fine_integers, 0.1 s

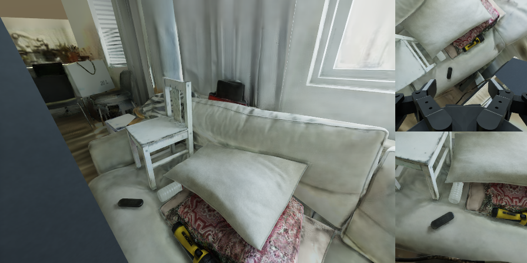R 295 113 787, 0 -1 -100, -73 -68 0, 78. Camera 47 -237 661, 69 57 -45, 60 -79 -8
29539,11332,78732,28779,-12481,76,7786

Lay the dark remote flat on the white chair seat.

28486,13805,71603,28632,-12718,-128,7788
